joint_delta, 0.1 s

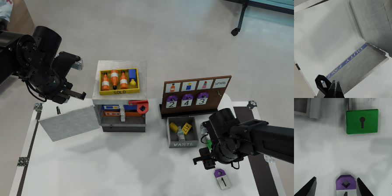R joints 17 87 35 -26 4 6, 242 -236 58, 18 0 -98, 20 -98 3, 46. L joints -16 99 88 -63 0 8, 369 200 220, 21 -9 -97, -40 -92 0, 0. Camera -28 -5 780, 57 -3 -82, -4 -100 1

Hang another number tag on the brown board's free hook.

R520472469620531525501
